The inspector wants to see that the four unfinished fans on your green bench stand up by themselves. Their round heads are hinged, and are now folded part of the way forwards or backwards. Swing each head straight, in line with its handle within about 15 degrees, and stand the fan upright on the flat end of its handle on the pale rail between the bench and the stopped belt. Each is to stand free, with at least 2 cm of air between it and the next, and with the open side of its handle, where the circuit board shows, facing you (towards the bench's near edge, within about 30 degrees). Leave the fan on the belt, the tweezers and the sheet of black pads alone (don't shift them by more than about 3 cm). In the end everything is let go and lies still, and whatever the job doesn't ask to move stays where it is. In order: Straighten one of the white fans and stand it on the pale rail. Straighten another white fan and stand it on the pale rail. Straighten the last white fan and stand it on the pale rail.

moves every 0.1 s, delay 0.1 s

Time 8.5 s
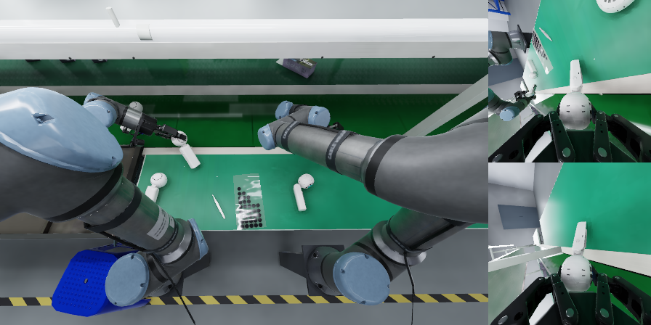C564 R599664360582558499443580517059 L429662360572569501435567535058

R472484506514487531490 L487487509505478527490
R474483505512485531490 L488486508505476528490
R477482504510481531490 L490485507505473528490
R479481504509478531490 L491484506505471528490
R482481504508473531490 L493484505504467528490
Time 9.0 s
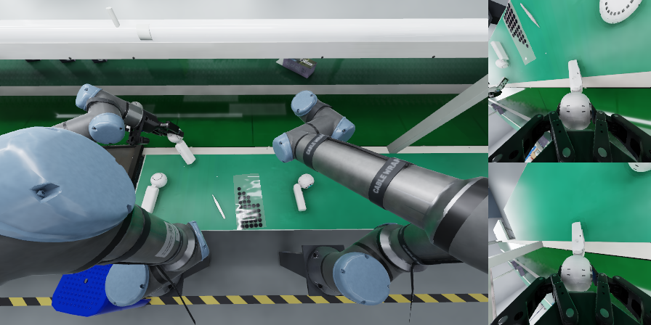C564 R592660361560578516420558517059 L425659363549585517414546522058

R483481503508469531490 L494485504504464528490
R486482503508464530490 L496486504505460527490
R487482502508460529490 L498487503505457527490
R490484502508456527490 L500488502506454525490
R491486502508453525490 L501489501507452524490
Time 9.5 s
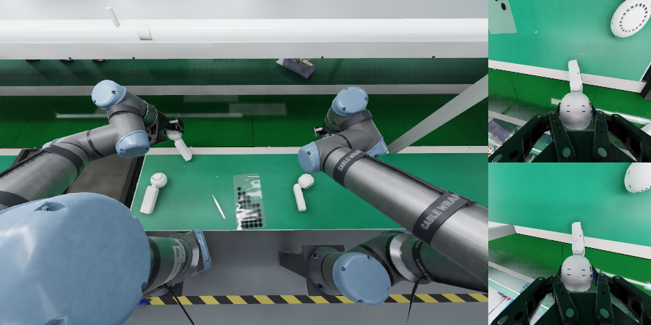C564 R587656362523591535405528490059 L423655364513594532402517487058

R494488501509450523490 L503490500508450522490
R495489501509448521490 L504491499509449520490
R497492500510447519490 L506493498510448518490
R499494499510445518490 L508494498511447517490
R500495499510447516490 L509496498512450515490
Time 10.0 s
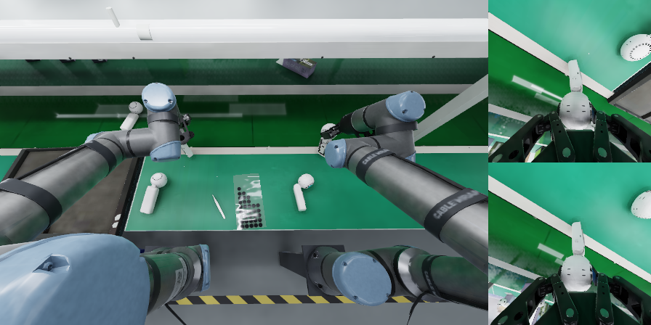C564 R585653362480589542418508444059 L424653363473590534420498440058

R502497499510449515490 L509497497512452514490
R502498499509457512490 L508498498510461511490
R502499499508465510490 L507499498508469509490
R502499499506472508490 L506500499507476506490
R502500499505477506490 L505500499505480505490
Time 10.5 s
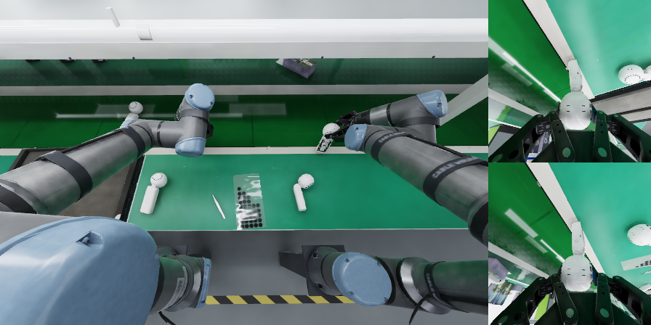C564 R585653362448580530456505410059 L426653363446581523458498409058

R501500500503484504490 L503500499504486503490
R501500500502490503490 L502500499503491502490
R501500500501495502490 L501500500502495501490
hold
hold
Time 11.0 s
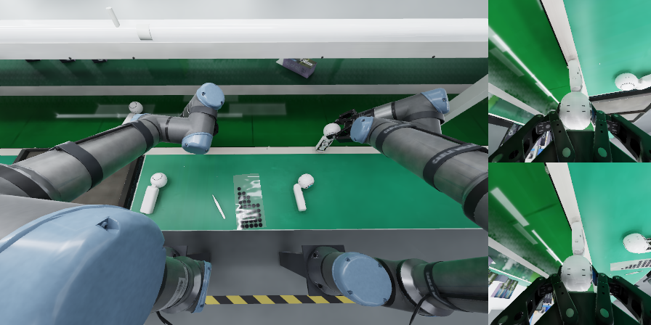C564 R585653362441577525468506406059 L427653362442579519468500405058

hold
hold
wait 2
R500500501 L501500500499500501490
R500501501499500500490 L501500501498500501490
R501502502498500501490 L502502501496500502490
